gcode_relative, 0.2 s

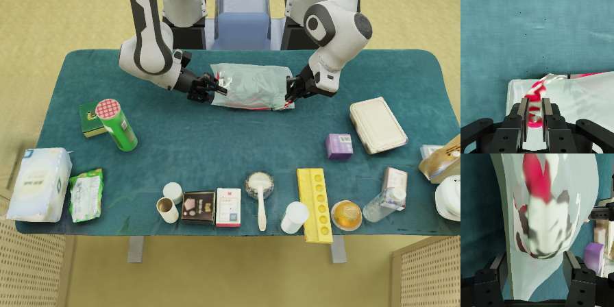R 435 -102 52, 8 86 -50, 5 50 86, 47. L 441 140 52, 1 -40 -91, 0 -91 40, 12. Camera 1098 -63 943, -45 0 -89, 0 100 0

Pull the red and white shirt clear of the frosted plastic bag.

T1 G91 G1 X0.0 Y-0.6 Z-0.4 A0.0 B0.0 C0.0 S7.2
T2 G91 G1 X0.0 Y0.0 Z0.0 A0.0 B0.0 C0.0 S0.0
